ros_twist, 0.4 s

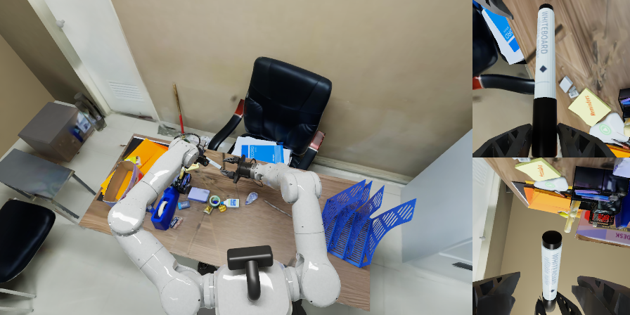R 567 67 200, 41 88 -25, -91 39 -12, 47. L 603 171 248, 49 -15 -86, -62 64 -46, 19. Camera -91 33 1284, 54 -3 -84, -8 -100 -2

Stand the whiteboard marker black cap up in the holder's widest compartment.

right_twist: {linear: {x: -0.005, y: -0.123, z: 0.026}, angular: {x: -0.04, y: 0.15, z: -0.12}}
right_gripper: {position: 0.048}
left_twist: {linear: {x: 0.008, y: 0.064, z: 0.006}, angular: {x: 0.34, y: -0.09, z: 0.05}}
left_gripper: {position: 0.000}
